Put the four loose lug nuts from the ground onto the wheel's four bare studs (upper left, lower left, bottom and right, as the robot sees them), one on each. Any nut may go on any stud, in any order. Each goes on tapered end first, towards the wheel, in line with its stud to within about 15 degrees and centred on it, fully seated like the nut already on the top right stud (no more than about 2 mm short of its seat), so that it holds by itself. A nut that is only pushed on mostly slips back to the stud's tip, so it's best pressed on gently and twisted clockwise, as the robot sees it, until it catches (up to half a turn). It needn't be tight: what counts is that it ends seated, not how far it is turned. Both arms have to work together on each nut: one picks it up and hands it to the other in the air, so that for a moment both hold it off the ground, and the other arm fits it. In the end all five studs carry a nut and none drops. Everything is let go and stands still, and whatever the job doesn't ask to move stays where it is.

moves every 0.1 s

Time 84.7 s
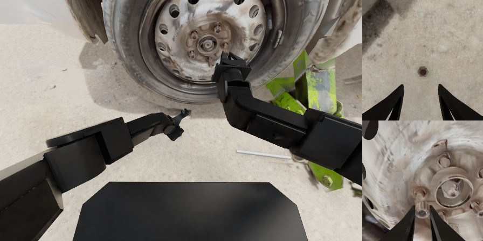C560 R538585366498499600400491498020e601573283 L497677338529593523564500423049e440582286

R500502499
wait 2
R503500501
R505499503500500501490
R506498504
R505498505e505488508
R504498507e503486510
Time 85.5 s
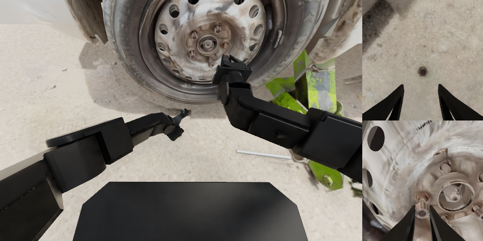C560 R539588366498502600401489498020e602572284 L497677338529593523564500423049e440582286

R502490512503499498490
R501491510
R504495510
R503496511
R503495511
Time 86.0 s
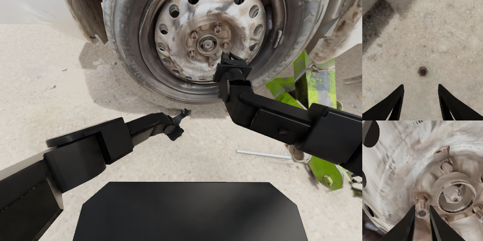C560 R539587368496501600401490496020e602570285 L497677339529593523564500423049e440582286

R501494509
R499493506e498494507
R499494505e498495507
R498491506
R500491506
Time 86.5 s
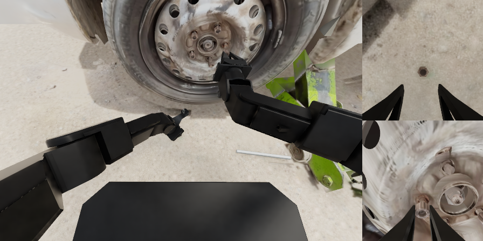C560 R539587369496501600401490497020e602569286 L497677339529593523564500423049e440582286

R500493506
R500494505
R500494505
R501494505
R501494505
R501494505
R501494505
R501494505
R500494505
R500494505
R501494505
R501494500
R501494494
R499495483
R498497472
R498500476500500501490
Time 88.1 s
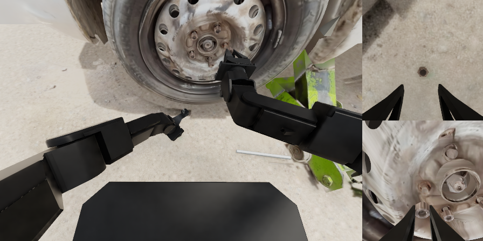C560 R541582364499498600400490499020e603568286 L497677339529593523564500423049e440582286

R496507482499500500490
R495505497
R495505508
R497505509e496495507
R500503509e497495508
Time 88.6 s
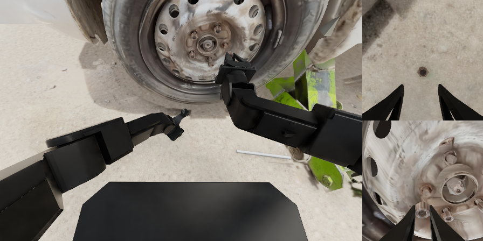C560 R541584364500499600400491499020e604569285 L497677339529593523564500423049e440582286

R495498505
R495501501
R495503499
R494503499
R495503499
R494503499
R495503500
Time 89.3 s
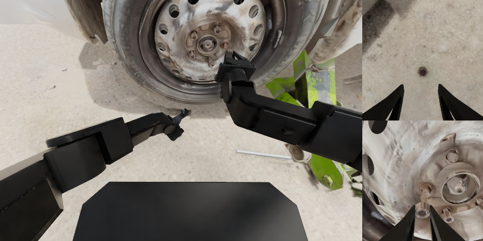C560 R541584365499498600400491499020e603568286 L497677339529593523564500423049e440582286

R496501500
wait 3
R499501502
R499503504499499501490
R500503506
R502501507
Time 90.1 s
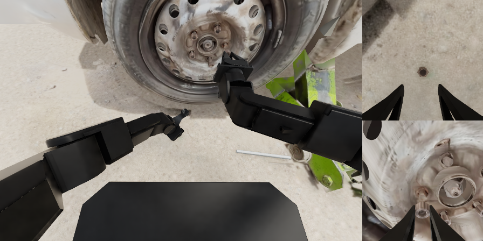C560 R540585366498499600401490498020e603568287 L497677339529593523564500423049e440582286

R502500509
R501499509
R501499506
R501499506
R501499507
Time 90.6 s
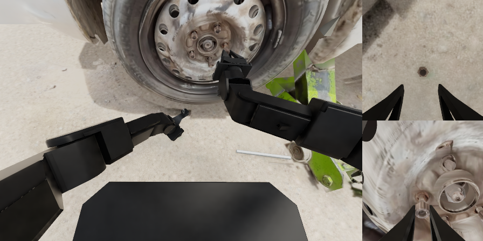C560 R539585369498499600400491498020e602567288 L497677339529593523564500423049e440582286

R501498506
R503499506
R503498506
R504499506
R504499506
R504499506
R504499506
R504499506
R504499506
R504499506
R504499506
R504499506
R504498506
R504499506
R502499505500500500504
R500500505
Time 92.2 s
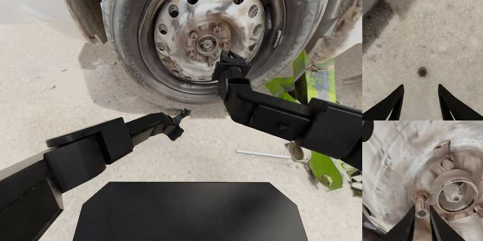C560 R538585369496499600401490496020e602567288 L497677339529593523564500423049e440582286

R502500507
R504499510
R507498512
R509496515
R511495516501503507500
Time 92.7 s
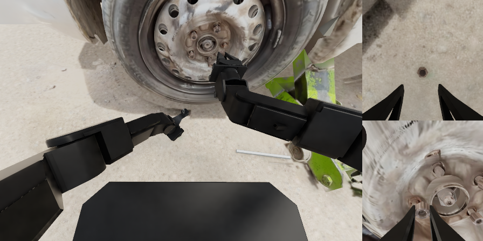C560 R536587369494501600401490494020e600568288 L497677339529593523564500423049e440582286

R512492518501504515500
R517488514502506519500
R518494508501505519500
R519499504501505518500
R519499504500505519500
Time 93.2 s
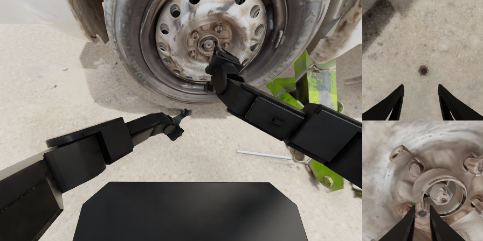C560 R533585372492500600411455493020e598575283 L497677339529593523564500423049e440582286

R518499504500505519500
R517500504500505518500
R518501504500505518500
R518502504499505518500
R519503504499505518500
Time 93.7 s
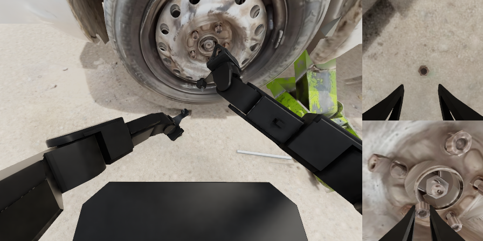C560 R533584372492498600429430493020e597581278 L497677339529593523564500423049e440582286

R520504504499505518500
R519505504499505518500
R520507504498505518500
R520508504498505518500
R520509504498505517500
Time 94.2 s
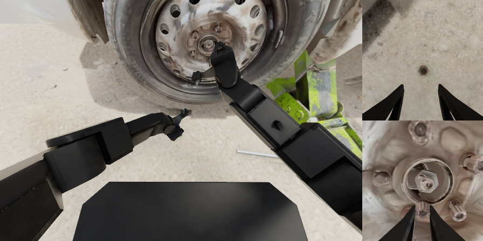C560 R533582372493496600462408493020e593588271 L497677339529593523564500423049e440582286

R519510504497505517500
R519511504497504518500
R520511504497504518500
R520512504497505517500
R519512504497505517500
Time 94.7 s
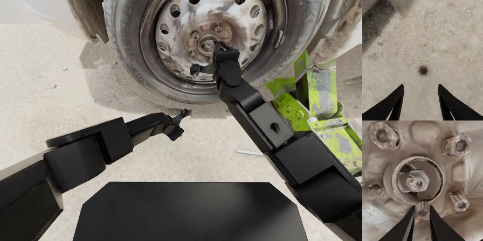C560 R533582372494495600492400495020e588592267 L497677339529593523564500423049e440582286

R519512504497504518500
R518512504497504518500
R518512504496504517500
R518513504496504518500
R518513504497504518500
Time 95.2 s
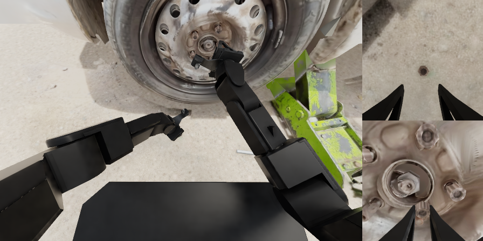C560 R533581372494495600526404497020e582597263 L497677339529593523564500423049e440582286

R518514504496505518500
R519514504496504518500
R519515503496504518500e493506491
R519515503496504517500
R518515503496504516500
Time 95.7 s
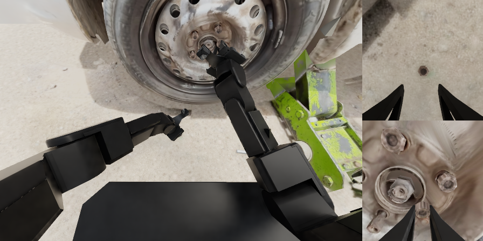C560 R534581372495495600561421500020e575600259 L497677339529593523564500423049e440582286

R518515503496504518500
R517514503497504518500
R517515503496504518500
R518515503496504518500
R518515503496504518500
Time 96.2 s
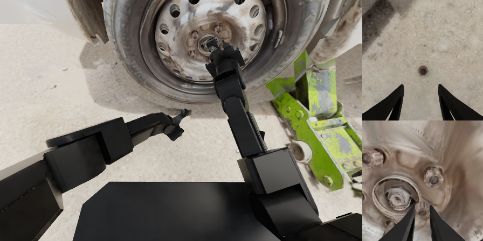C560 R534581373495495600584446501020e568602257 L497677339529593523564500423049e440582286

R518516500496505510500
R519516497496505502500e509502494
R518516494497504499500e515501493
R517513495498502497500
R517511496498502498500
